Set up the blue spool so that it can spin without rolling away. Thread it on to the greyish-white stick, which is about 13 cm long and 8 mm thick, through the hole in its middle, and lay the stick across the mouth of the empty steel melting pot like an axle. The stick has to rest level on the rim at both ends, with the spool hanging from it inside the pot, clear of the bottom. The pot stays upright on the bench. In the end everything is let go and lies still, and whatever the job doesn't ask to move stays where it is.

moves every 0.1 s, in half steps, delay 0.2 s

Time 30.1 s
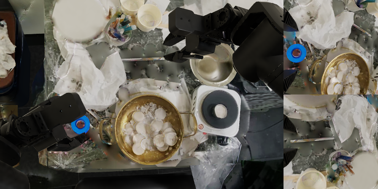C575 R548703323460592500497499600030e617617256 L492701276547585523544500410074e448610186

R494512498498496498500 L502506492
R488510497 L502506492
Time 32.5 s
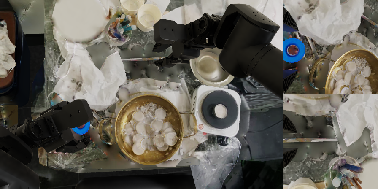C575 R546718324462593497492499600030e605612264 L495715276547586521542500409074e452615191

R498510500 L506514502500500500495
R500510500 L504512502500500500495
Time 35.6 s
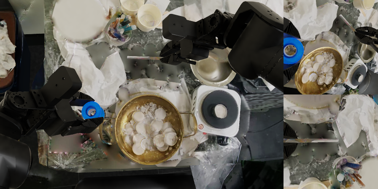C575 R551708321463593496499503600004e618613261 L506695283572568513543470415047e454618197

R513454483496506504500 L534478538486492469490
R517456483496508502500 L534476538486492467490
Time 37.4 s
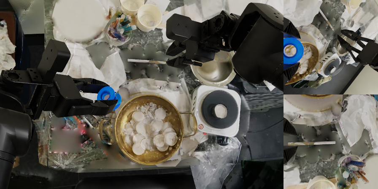C575 R553707320467595499503502600020e620613260 L513690290586550510538450422047e459622205

R496508506504498496507
R492510508504498496507
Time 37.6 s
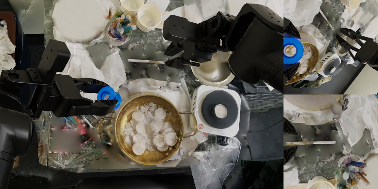C575 R552708320468595499503502600020e619613261 L513690290586550510538450422047e459622205

R492512506502498498505
R494512508
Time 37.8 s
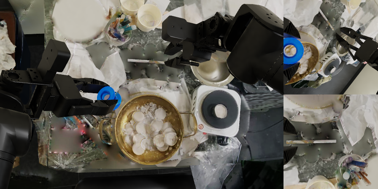C575 R551709321469595500502501600025e618613261 L513690290586550510538450422047e459622205

R498508506
R496502502
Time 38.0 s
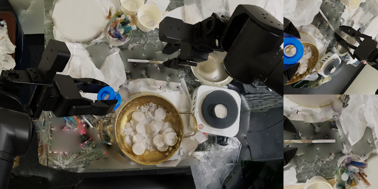C575 R551711321469595500502500600027e616613261 L513690290586550510538450422047e459622205

hold
hold
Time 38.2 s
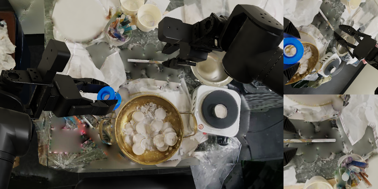C575 R551711321469595500502500600027e616613261 L513690290586550510538450422047e459622205

hold
R498514502502500498500
R498528502
R500522498
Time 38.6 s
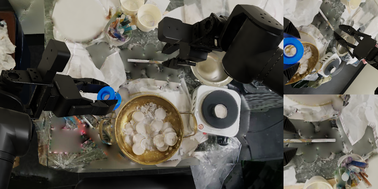C575 R551712322470595501502499600027e615614261 L513690290586550510538450422047e459622205

R502518498
R500520498
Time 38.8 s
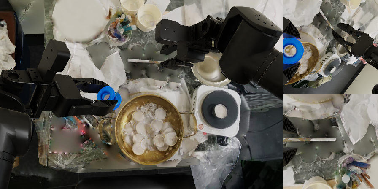C575 R551714322470595501502499600027e613614261 L513690290586550510538450422047e459622205

R500520498
R500516498
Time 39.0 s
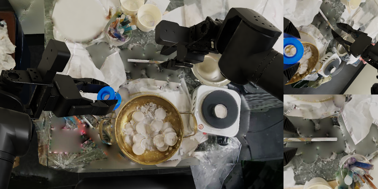C575 R550716322470595502502499600027e612614261 L513690290586550510538450422047e459622205

R500514498
R498514498
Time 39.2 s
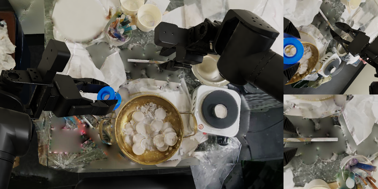C575 R551718322470596501502499600027e611614261 L513690290586550510538450422047e459622205

R500514500
R500510500
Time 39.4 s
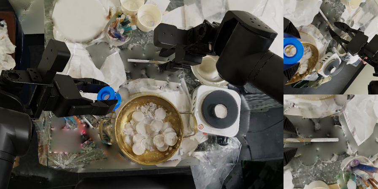C575 R551719321470595501502499600027e609614262 L513690290586550510538450422047e459622205

R500506500500500498490
R500502500500500498490e502494508
